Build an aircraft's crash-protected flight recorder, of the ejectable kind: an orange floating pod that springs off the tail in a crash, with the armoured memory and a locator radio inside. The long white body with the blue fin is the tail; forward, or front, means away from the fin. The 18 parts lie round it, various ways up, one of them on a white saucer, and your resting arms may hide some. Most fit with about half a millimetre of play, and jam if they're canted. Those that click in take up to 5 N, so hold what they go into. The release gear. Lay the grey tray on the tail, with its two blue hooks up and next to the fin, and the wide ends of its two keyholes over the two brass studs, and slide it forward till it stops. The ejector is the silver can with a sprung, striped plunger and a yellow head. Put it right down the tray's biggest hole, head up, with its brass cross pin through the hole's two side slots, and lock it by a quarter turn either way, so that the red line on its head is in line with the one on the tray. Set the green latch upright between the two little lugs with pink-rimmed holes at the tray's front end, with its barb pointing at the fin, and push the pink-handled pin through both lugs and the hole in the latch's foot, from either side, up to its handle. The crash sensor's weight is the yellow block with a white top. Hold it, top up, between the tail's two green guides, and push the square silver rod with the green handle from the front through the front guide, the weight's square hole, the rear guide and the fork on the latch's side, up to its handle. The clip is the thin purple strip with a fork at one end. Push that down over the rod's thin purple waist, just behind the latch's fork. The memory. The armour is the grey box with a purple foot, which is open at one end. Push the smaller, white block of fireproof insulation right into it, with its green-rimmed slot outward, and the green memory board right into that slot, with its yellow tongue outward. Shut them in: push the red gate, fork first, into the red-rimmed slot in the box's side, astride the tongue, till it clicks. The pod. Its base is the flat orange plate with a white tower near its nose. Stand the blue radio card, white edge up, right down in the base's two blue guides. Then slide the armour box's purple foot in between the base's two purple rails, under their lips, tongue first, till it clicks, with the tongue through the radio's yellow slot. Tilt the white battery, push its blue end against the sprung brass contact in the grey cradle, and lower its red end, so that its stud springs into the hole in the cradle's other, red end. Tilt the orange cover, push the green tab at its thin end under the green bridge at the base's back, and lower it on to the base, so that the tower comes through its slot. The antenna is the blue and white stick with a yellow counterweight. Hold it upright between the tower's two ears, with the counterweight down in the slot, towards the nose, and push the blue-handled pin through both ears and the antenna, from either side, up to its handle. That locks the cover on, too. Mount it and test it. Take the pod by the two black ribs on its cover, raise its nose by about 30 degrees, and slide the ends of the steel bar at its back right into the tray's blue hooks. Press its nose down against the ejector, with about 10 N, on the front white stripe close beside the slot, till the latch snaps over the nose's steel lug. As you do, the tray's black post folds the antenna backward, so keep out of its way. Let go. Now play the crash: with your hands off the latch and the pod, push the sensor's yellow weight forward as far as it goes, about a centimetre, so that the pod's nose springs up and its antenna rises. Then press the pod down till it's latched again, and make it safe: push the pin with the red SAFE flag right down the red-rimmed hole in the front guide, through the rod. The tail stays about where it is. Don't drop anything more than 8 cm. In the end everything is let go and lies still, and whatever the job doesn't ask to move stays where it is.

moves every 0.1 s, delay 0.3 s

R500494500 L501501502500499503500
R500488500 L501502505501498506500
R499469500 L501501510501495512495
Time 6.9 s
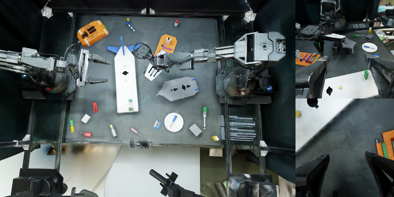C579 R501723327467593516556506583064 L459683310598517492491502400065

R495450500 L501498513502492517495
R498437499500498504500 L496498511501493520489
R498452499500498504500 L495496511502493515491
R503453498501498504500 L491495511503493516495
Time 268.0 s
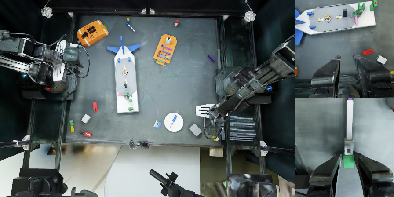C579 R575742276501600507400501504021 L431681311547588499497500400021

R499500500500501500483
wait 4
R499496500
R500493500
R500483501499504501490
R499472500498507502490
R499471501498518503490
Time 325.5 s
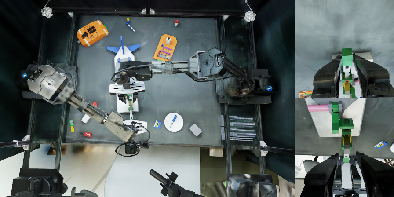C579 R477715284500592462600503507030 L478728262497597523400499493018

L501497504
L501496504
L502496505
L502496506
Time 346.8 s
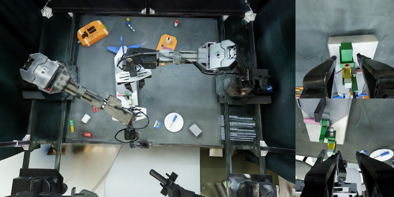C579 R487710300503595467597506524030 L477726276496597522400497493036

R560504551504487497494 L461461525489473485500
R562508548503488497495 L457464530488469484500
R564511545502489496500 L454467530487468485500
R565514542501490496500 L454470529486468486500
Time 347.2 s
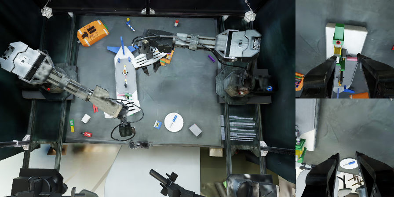C579 R503707317507596474591504541028 L472714278502599516402506479036

R567517539500491495500 L455471528486468486500
R569520536499492495500 L457472528485467487500
R569523533498493495500 L458474528485467488500
R570525530498495495500 L461476528486467489500
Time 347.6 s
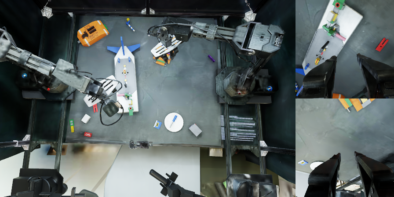C579 R528709335514597478583500556023 L455699292520598503425517436036

R571527527497496495500 L463478528486467490500
R572529523496497495500 L468481527487469491500
R573531520494499495500 L471486525488471493500
R569531513494500496500 L482493516492480496500
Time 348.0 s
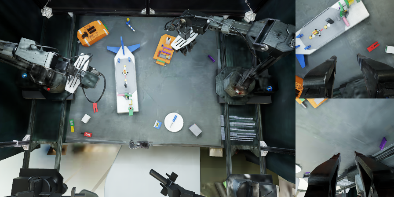C579 R551716347520596478578498563023 L441687304537593497462512408036

R565531508494502496500 L490499508496488499500
R545524502495502497500 L497504501498496501500
R529517498496501497500 L501506499
R514511494496499498500 L503506498499500503500
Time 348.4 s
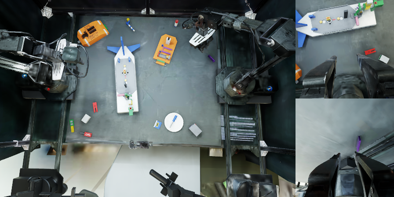C579 R575724354523594474576499565023 L431680313548588499495502400036

R508508494496499498500 L503506498500501503500
R506507494497500498500 L503507497500501503500
R506507495497500498500 L504507497500501503500
R506506495497500498500 L504506497500501503500
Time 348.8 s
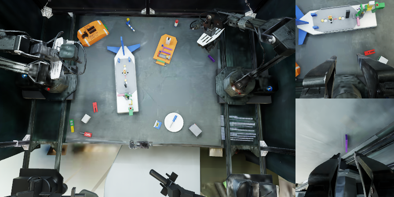C579 R583728355523593473577500564023 L430679313549587499498500400036

R506506495497500498500 L503506497500501503500
R506506494497500498500 L504507497500501503500
R506506494497500498500 L504506497500501503500
R505506495497500498500 L504506497500501503500
R505506495497500498500 L504506497500501503500
R505506495497500498500 L504507497500501503500
R505506495497500498500 L504506497500501503500
R505506495497500498500 L503505497
R505506495497500498500 L503505497
R504506496497500498500 L503505497
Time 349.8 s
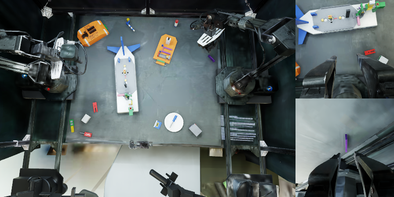C579 R583728355523593472577500564023 L430680313549587500498501400036

R503505497 L503504497
R502503498 L503505497
R502502499 L503504497
R502502499 L503504496
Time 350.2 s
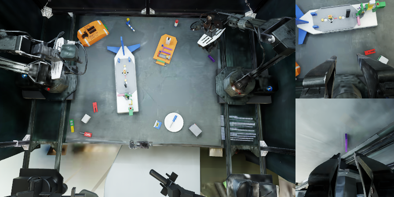C579 R584729354523593471577500563023 L430680314548588500498501400036

R502502499 L503505497
R501502499 L503505497
R501502498 L503505497
R501502499 L503504497
R501502499 L503504496
L503505497
R501505499 L503505496
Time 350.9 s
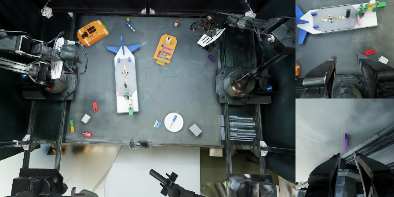C579 R584729354524593471577500563023 L430680314548588500498501400036

R501508498 L503504497
R502515497 L503504496
R503519496 L503505497
R503518496 L503504496
R503515497 L503504497
R503513497 L503504497
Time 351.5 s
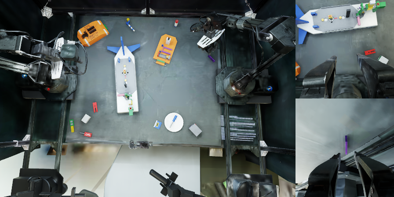C579 R585732354524592470577500563023 L430680314548588500498501400036

R502511497 L503504497
R502510497 L503504496
R502510497 L503504496
R502508497 L502503497
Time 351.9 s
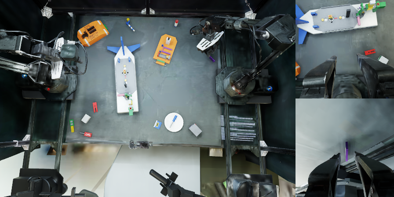C579 R585737353524592470577500564023 L430680314548588500498501400036

R502507498 L502503498
R502507497 L502502497
R502505498 L502502497
R502503498 L502503498
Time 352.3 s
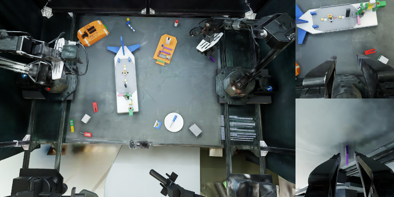C579 R586739352524592470577501564023 L431680313548588500498501400036

R501502498 L502503498
R501502499 L502502498
R501502499 L502502497
R501502498 L502502497
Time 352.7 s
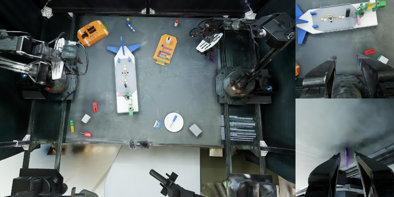C579 R586741352524592470577501564023 L431680313548588500498501400036

R501501498 L502502498
R501501498 L502502498
R501501498 L502503498
R501501498 L502502497
R501501498 L502502497
L502502498
L502502498
L502503498
L502503498
L502502497
L502502498
L502503498
L502502498
L502502497
L502502498
L502502498
L502502498
L502502498
L502502498
R500500500500500500477 L502502498
R500500501500500500477 L502502498
R500500500500500500490 L502502498
L502503498
L502502497
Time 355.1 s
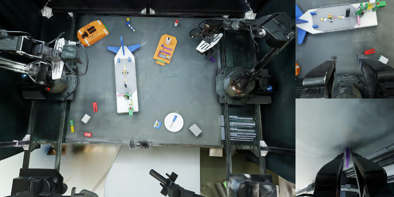C579 R586741352524592470577501564007 L431680313548588500498501400036

L502502498
L501503499
L501502499
L501502499
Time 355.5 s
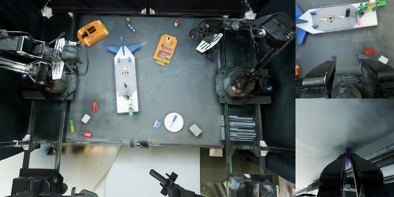C579 R586741352524592470577501564003 L431680313547588500498501400036

L501502498
L501502498
L501502499
L501502499
L501502499
L501502498
L501502498
L501501499
L501501499
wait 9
R500497500 L503502501498497502500
R500494500 L505505502496495503500
R496483498501497501498 L514509504489487508500
R491472498504495503498 L522512507484480511500
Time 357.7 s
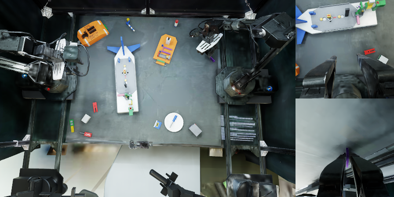C579 R586741352524592470577501564003 L431681313546589499497500400036

R474465492509487508498 L529515506479476514508
R460464486513480512498 L532515503477477514508
R448467477515474516498 L535516500475478514512
R442471472515473519498 L536516500474478513508
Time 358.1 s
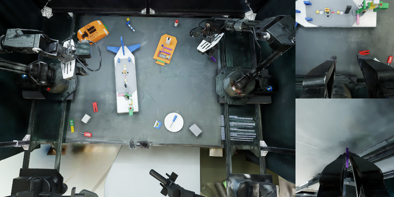C579 R585735351524593472575500566003 L436686313536593493514487402038

R439473469513474521498 L535515499473478513511
R439474467512474522498 L535514498472478512507
R439476464510476523498 L534513499472478511506
R439476461508477523498 L533513499472478511500
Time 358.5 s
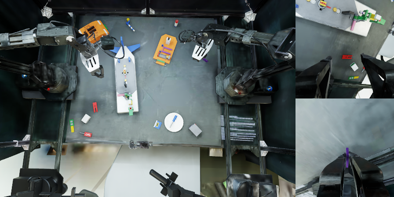C579 R567725343512599494552499585003 L448694313521594472543466417052

R439477459506479523498 L532513499472478511500
R438476458505481524498 L531512499472479510500
R435474457503483526498 L527509500474480509500
R435473455502484527498 L524508500475481509500
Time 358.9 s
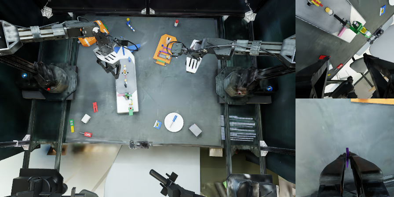C579 R547718331487599505525498597003 L460701311515583447570453446060

R435473456501486528498 L517502501483486505500
R434474456500487528498 L511497502490491502500
R431474459499489529498 L506492502495495499500
R430475461498492530498 L503491502498497498500
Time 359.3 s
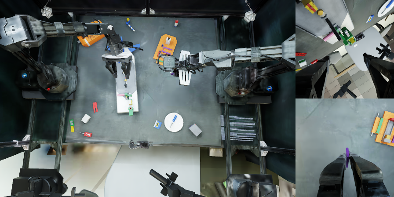C579 R527713316459591503504498600003 L469709310519567428586453479060

R427475467497495532498 L502490503
R425474471497496533498 L501491503
R427477479497497531498 L501490503
R430480486497500530498 L501490503
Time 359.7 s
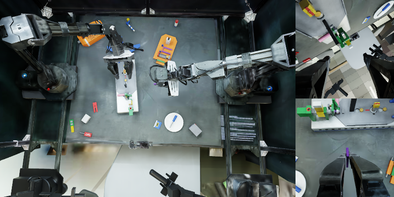C579 R505707303432573496493499600003 L471709310521563425588454486060

R448489492497502523498 L501490503
R464497495498501517497 L501490503
R480496496500500510497 L501491503
R488494496500500506497 L501491502
